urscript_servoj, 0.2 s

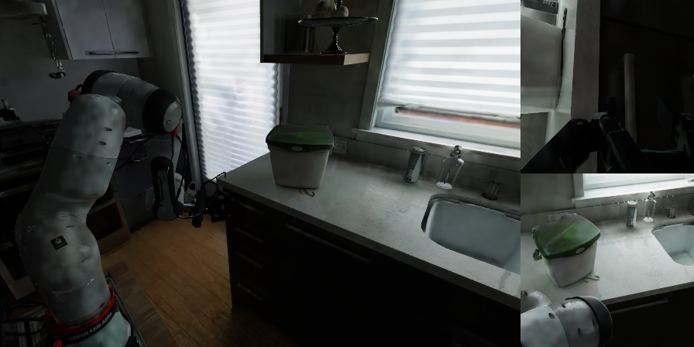R joints 4 30 31 -136 -118 101 55, 560 153 -47, 85 -45 -28, -34 -5 -94, 44. Camera 27 -575 548, 61 66 -44, 73 -68 -1
servoj([0.0677, 0.5298, 0.5347, -2.3748, -2.0677, 1.7671, 0.9633])
rq_move(128)

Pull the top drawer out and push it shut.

servoj([0.0721, 0.5933, 0.5058, -2.2991, -2.1029, 1.7751, 0.9443])
rq_move(126)
